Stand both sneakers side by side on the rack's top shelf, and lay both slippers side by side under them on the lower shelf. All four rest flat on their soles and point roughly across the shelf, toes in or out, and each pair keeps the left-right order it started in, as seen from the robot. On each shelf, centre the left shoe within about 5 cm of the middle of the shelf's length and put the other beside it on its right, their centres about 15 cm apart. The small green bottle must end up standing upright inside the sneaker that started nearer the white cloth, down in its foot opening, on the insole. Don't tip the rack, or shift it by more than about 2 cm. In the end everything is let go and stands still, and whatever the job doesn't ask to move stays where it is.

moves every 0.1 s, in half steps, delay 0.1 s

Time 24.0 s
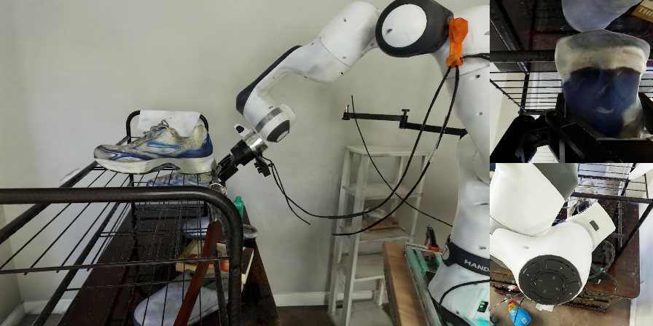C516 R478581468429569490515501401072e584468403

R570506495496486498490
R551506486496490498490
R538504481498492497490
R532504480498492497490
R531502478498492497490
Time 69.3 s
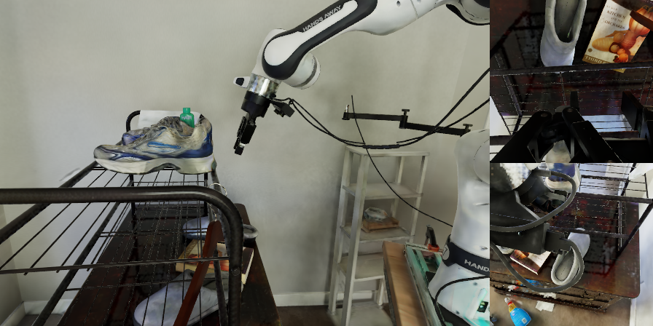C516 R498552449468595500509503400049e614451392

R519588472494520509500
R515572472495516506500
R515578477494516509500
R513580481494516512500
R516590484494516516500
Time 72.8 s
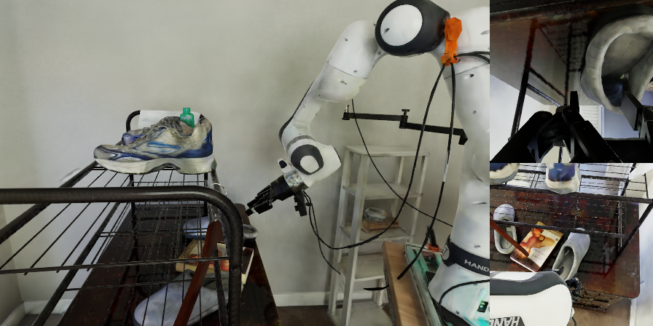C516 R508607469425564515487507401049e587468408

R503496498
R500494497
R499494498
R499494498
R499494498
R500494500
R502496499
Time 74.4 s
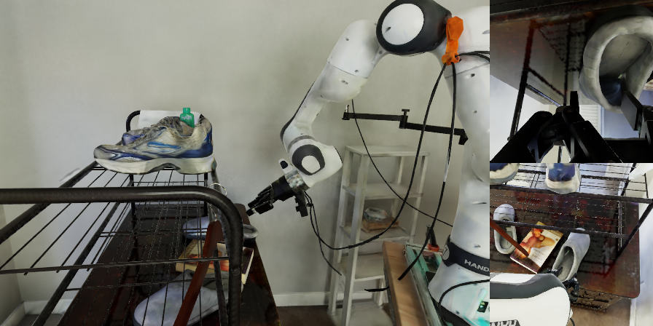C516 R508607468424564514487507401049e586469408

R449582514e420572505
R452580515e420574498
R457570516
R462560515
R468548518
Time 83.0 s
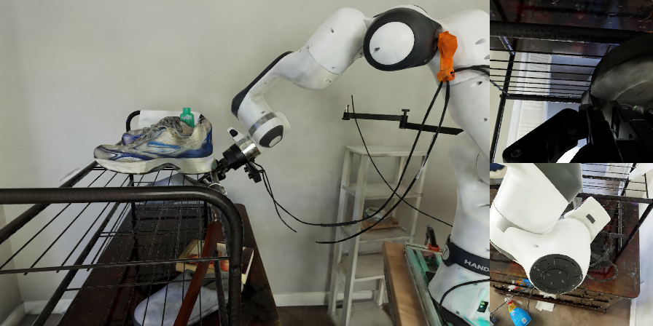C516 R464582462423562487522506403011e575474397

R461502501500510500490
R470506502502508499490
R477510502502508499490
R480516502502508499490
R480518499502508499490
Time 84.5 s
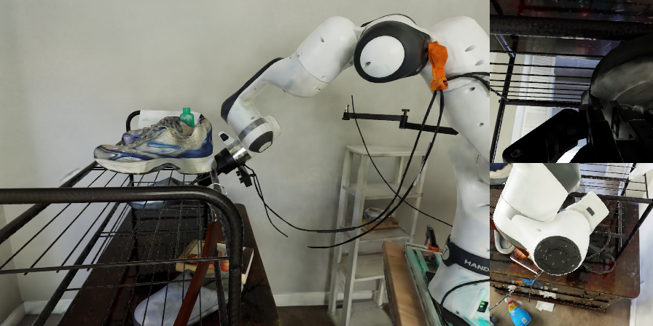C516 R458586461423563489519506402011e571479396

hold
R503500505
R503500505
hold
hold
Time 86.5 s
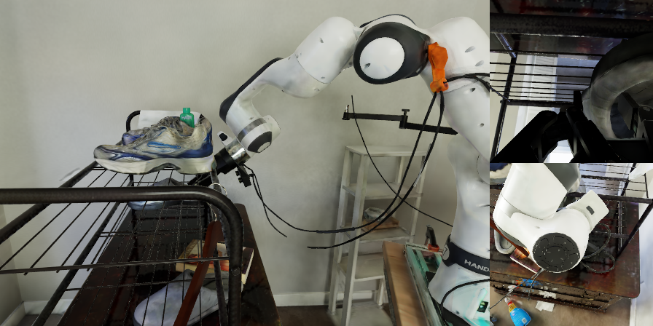C516 R458586462423563490518506402043e571478395

R556450502
R582434498
R604432488
R614436474
R609446464499494498500
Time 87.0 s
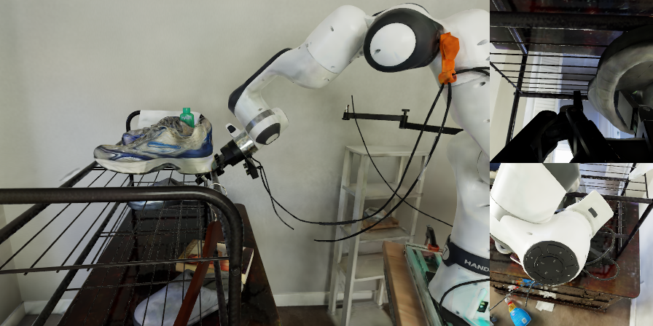C516 R467577465423563493514506401043e577472394

R605464441498490497500
R601478424499488496500
R596488415499486496500
R595494409501486494500
R596496410503488493500
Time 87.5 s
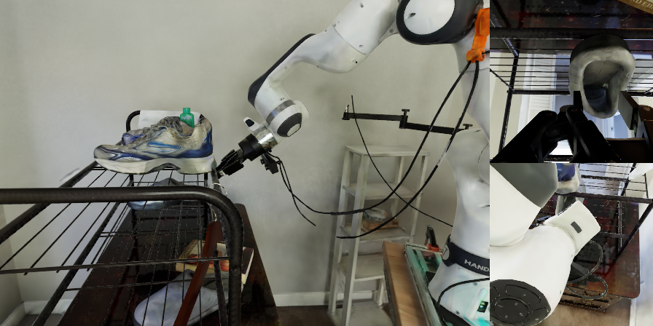C516 R481573456424563488517502402042e590462393

R596496410504488495500
R595496409504488495500
R595494409504488495500
R593494410504488495500
R588498406505486497500
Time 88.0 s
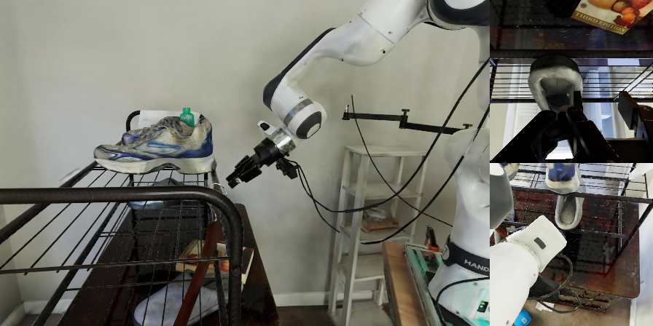C516 R494574443426565484520499402042e602455392

R582502405505486497500
R575506405503486498500
R570514404504488499500
R562518405504488502500
R556522406505490504500
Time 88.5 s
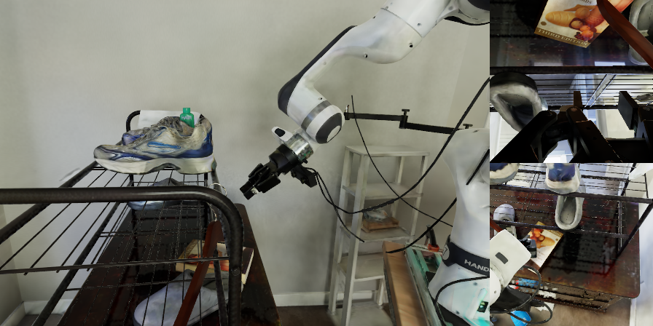C516 R505577427428566478525496403042e613452391

R551526405505490504500
R546530406505490504500
R545532407505490504500
R545534407504490502500
R542534407504490502500
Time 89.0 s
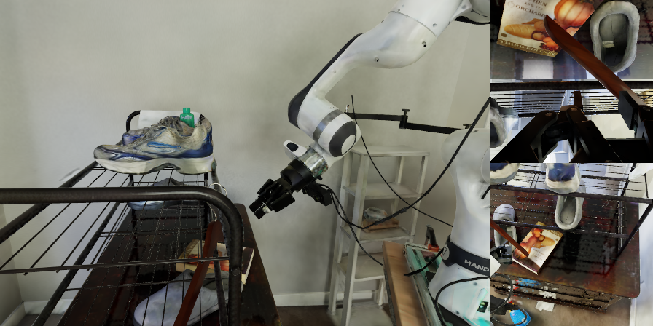C516 R512584411427564475528494404042e615451390

R540534408503490505500
R533538408502490506500
R529544409500488507500
R520540427501490504500
R506552439502490503500
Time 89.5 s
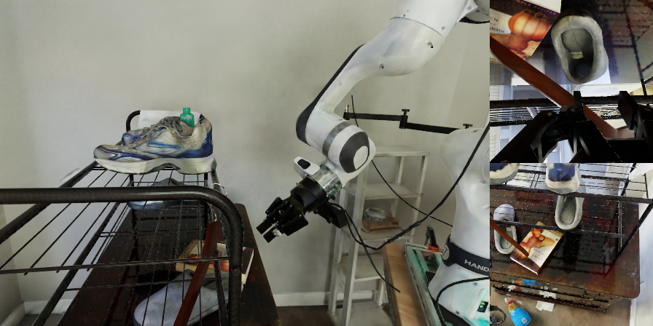C516 R516591395427562471531492405042e613451388

R494564446504490502500
R479572456506490501500
R471576469506490498500
R465572478506492498500
R472556488507492500500
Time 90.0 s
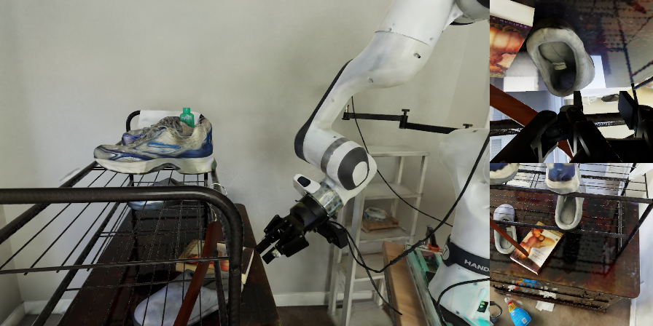C516 R514600389427561469533491406042e602454384

R476548490507494500500
R480540492506494501500
R480534492506494501500
R481532491506494501500
R485530489506494501500
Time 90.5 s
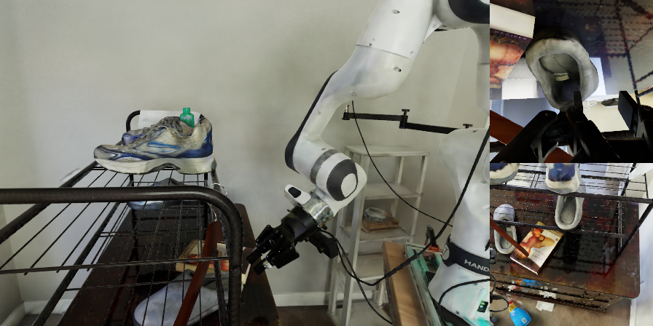C516 R509605388427561469533492406042e593459382

R486528488506494501500
R487528489506494501500
R487526489506494501500
R491522491506494501500
R496518491506494501500e481512479
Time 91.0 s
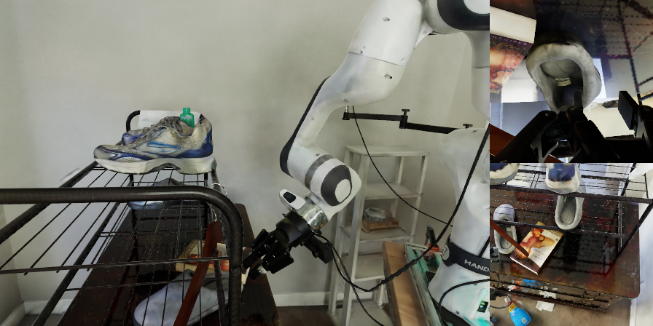C516 R507609388427561469534492406042e589461380

R500512490504494502500e487510482
R500510490503494500500
R501508492
R503508493
R502506496
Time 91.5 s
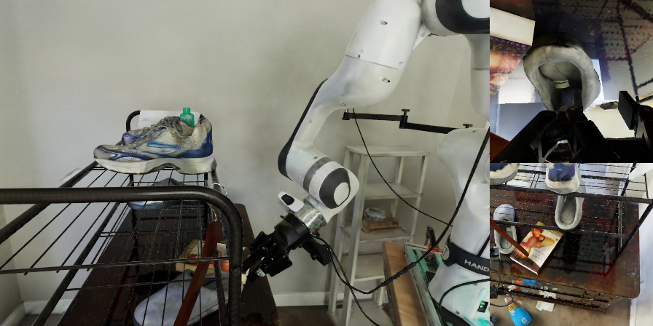C516 R507610387428561468535493407042e587462378

R502504496
hold
hold
hold
hold
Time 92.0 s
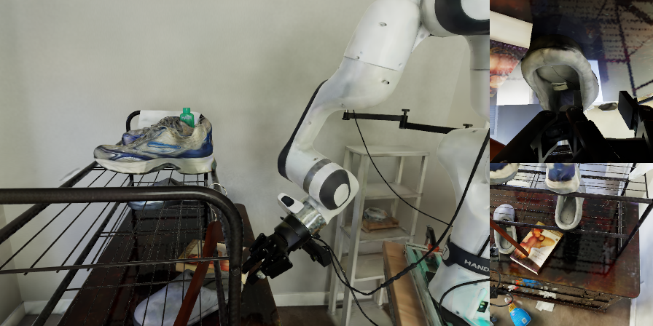C516 R507610387428561468536493407042e586463378

hold
R483514497
R467528491501502502500
R452542487
R444554483502504499500
R447558481e440556449
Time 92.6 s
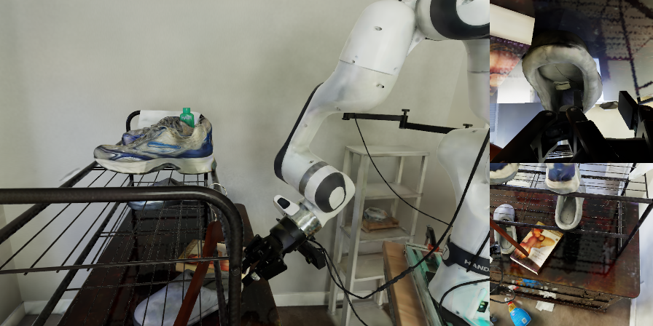C516 R502613386427560468536494407042e582466375

R452554480e446554448
R461546483
R466538487
R472528495498506497500
R477520499496506498500e481528469
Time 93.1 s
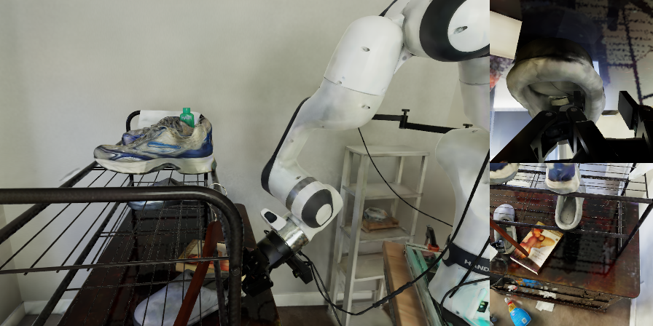C516 R495620382428561468537496407042e575473369

R486514500496506498500e487520475
R493510500495506496500
R496508498495506496500
R497504500495506496500
R497502502494506499500
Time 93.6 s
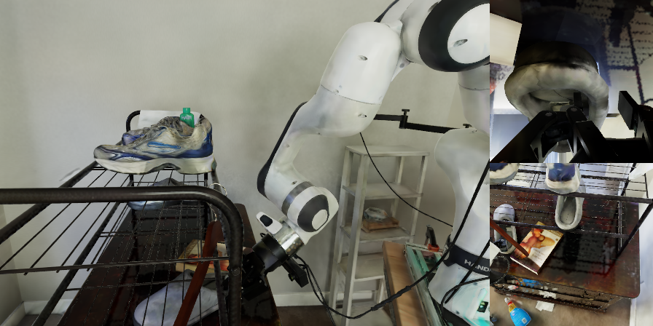C516 R493622382428562469537496407042e573476366

R498500501494508499500
R498502501496506498460
R499504498496504498460
R498504497499502498461
R496504498500500500470e498508480
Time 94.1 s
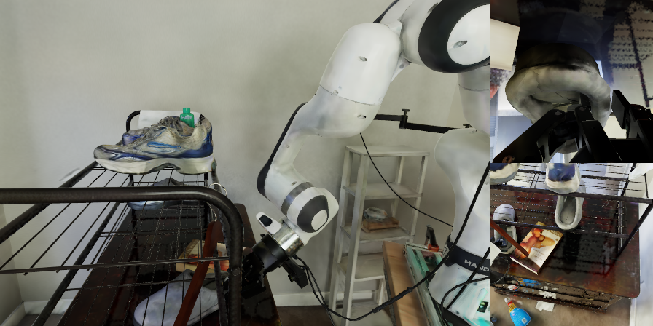C516 R493622382427561469534494406021e573476365

R499502498500500500479e500508476
R500502500500500500487
R503502500500500500487
R503500500500500500487
R510480486
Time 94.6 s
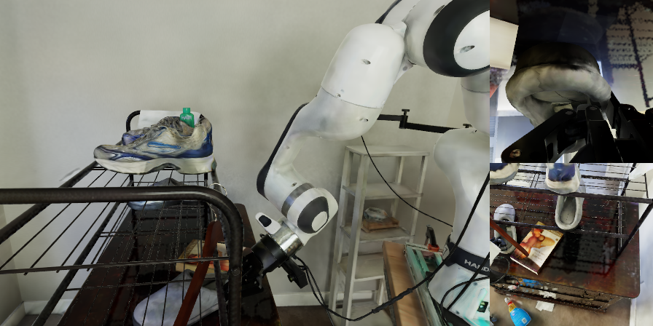C516 R493622382427561469535494406013e574476362

R516460471e538464485
R518460473e540464487
R517464476
R517472486
R513478498
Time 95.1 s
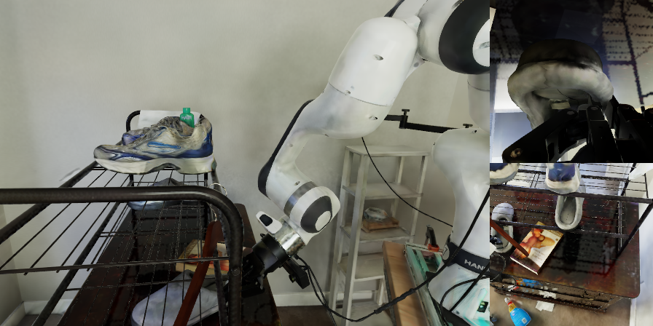C516 R493620378428561468536494407012e576475359

R511480505
R511480505
R508480501
R506484501
R503490500
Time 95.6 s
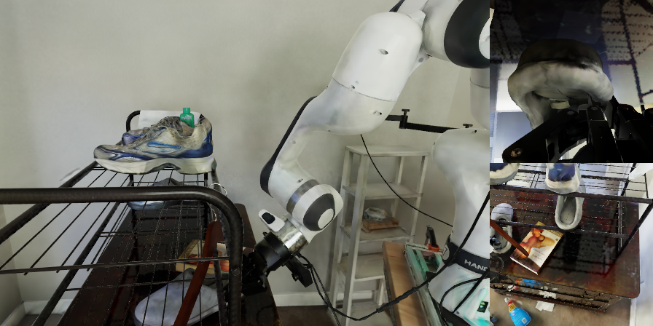C516 R495618379428562469534493406011e577473360

R502496499
hold
R500506503
R498506501
R498506501
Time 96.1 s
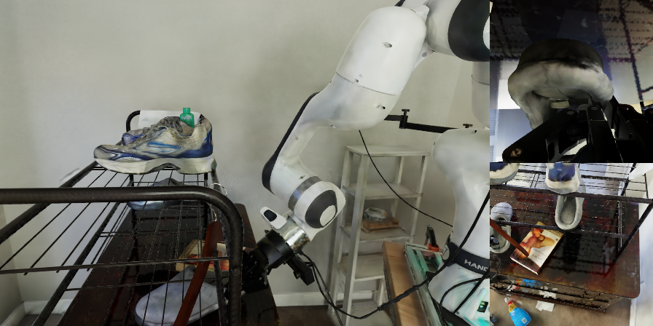C516 R495616378427561469534494406011e579472361

R498506501
R527498500503502498490
R555490498507504495490
R554488496507504495490
R569476493508504497490
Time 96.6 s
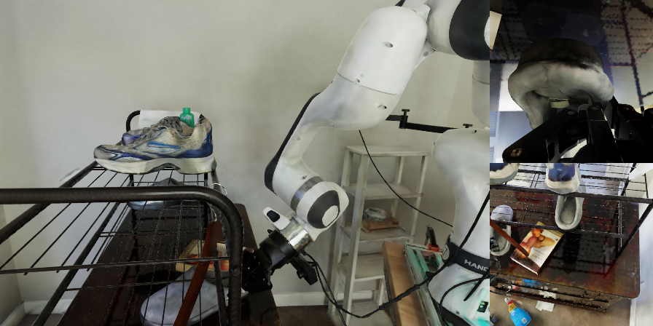C516 R500618380428564472533496406011e580470361

R577466495508506497490e564452497
R567468497506506498490e558460488
R573468507503498500490
R576470517500492500490
R577472529498488501490
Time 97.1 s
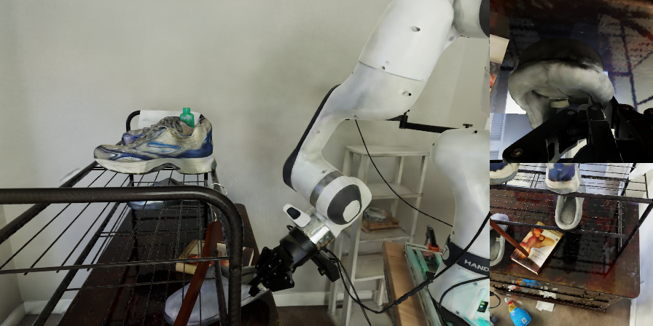C516 R512615381429567476532500405011e587465362

R578468538497484502490e539466541
R578464538495482506490e538466544
R581464538493480507490
R560470519492484506490
R555472520492484506490
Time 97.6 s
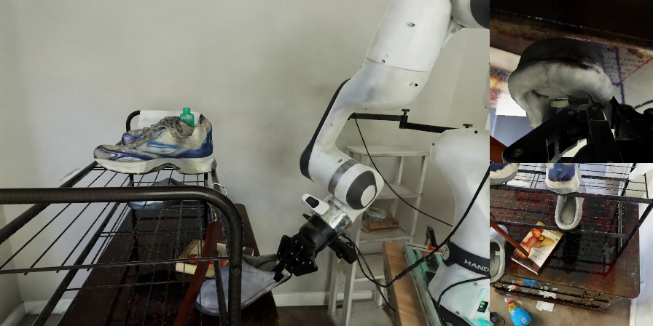C516 R527612392432568472539501408011e592460368

R553470526492482506490e525482536
R559468542493480505490e520484539
R544472535493486505490
R542472539493484505490
R542472542493480505490
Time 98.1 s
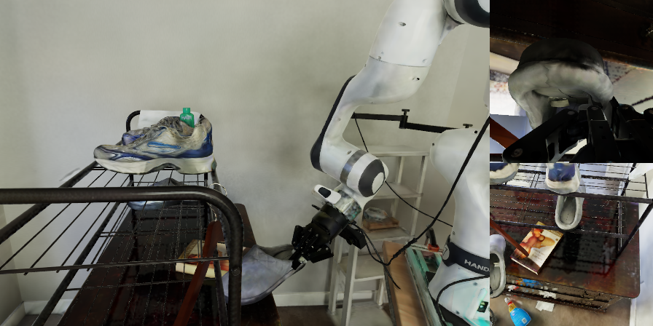C516 R537609399435568466547501412011e595458374

R546470555493476505490
R533474547493484505490e487506516
R532472556493484505490e482508515
R534470559495480503490
R541470569497474500490
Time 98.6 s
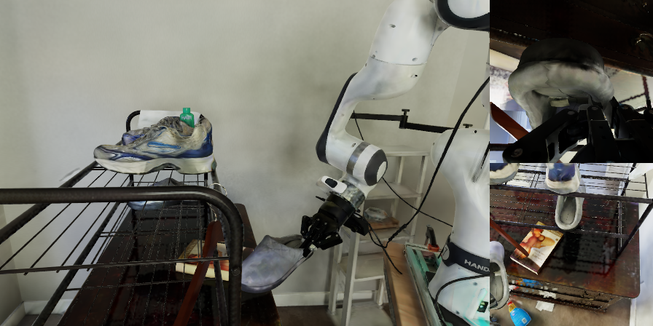C516 R545606408438566458556500417011e596457379

R538448581497482500490
R532424587497490500490
R519392579494502499490e559472480
R505368565490510500490e544482430
R485356548487514499490
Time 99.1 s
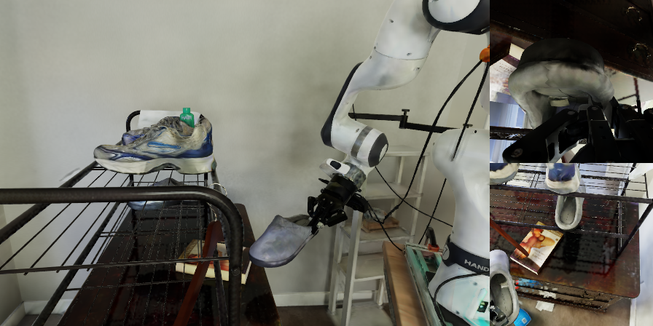C516 R552594425438566458559503419011e598456379

R476356542489516498490
R455384534492522496490
R439408528494526495490
R418444512492532496490
R402468500492534499490
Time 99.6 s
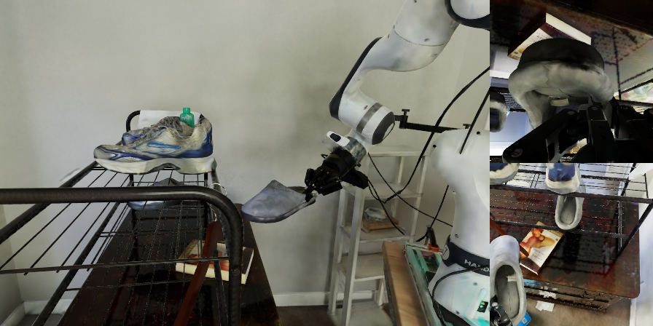C516 R545576433430562465545501411011e601456367

R401484494493534500490
R403500488494530499490
R405508479494526499490
R403510478494522499490
R402508472496520498490
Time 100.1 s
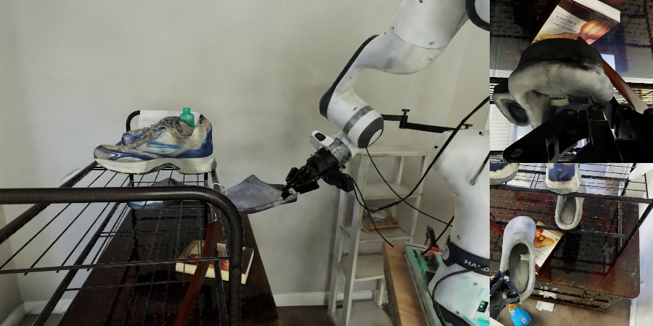C516 R528577431423560477529499404011e599459359

R398504467496518501490
R393502463496516501490
R416496471496510501490
R414494472496510501490
R408492474497512502490
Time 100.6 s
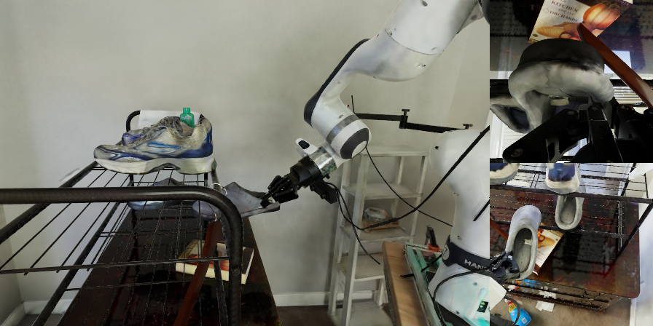C516 R514581425422559482521499402011e597461356

R398494469495514503490
R417494476497512502490
R413494478496510501490
R408492481496510501490
R396492481498510501490
